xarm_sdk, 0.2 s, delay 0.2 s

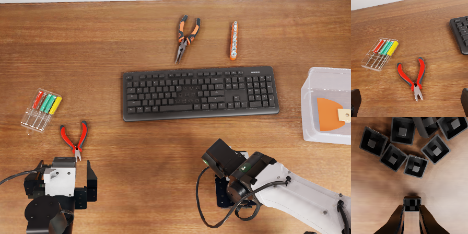R 150 -119 24, -2 -2 -100, 1 -100 2, 15. L 214 263 134, 90 9 -43, 1 -98 -18, 94. Camera 27 35 897, 36 -2 -93, -3 -100 1
right.set_servo_cartesian([150.1, -118.9, 24.5, 179.1, 0.9, 0.3])
right.set_gripper_position(136)
left.set_servo_cartesian([214.1, 263.1, 134.3, -156.7, -62.2, -20.4])
left.set_gripper_position(849)

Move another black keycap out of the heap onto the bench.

right.set_servo_cartesian([167.1, -111.2, 55.4, 181.9, -2.0, -2.1])
right.set_gripper_position(138)
left.set_servo_cartesian([214.1, 263.1, 134.5, -156.6, -62.3, -20.5])
left.set_gripper_position(850)
